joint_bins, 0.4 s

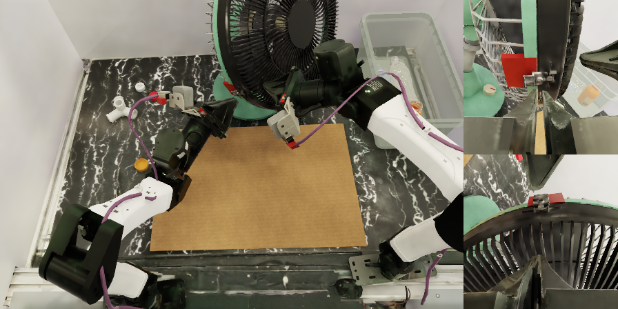R joints 27 83 79 -29 -35 -106, 360 -46 302, 36 82 -45, 24 38 89, 0. L joints -32 82 38 56 7 -29, 357 41 271, 76 -61 22, -63 -64 44, 3. Camera -171 63 942, 50 -1 -86, -11 -99 -5

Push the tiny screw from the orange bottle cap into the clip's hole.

128 128 128 128 128 128 0 129 129 129 127 129 128 0
